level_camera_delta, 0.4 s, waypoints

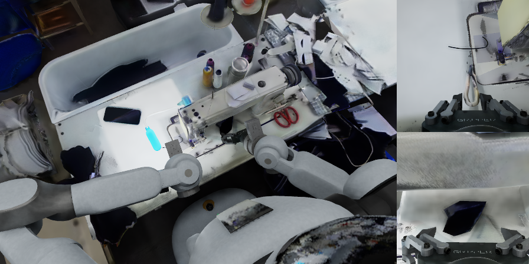R 139 954 313, -23 82 53, 92 1 39, 102. L -66 925 161, -9 97 24, 94 0 34, 29. Camera 1015, 0 95 30, 100 0 0

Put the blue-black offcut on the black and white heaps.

R492509504499502499500 L501500500500500500471
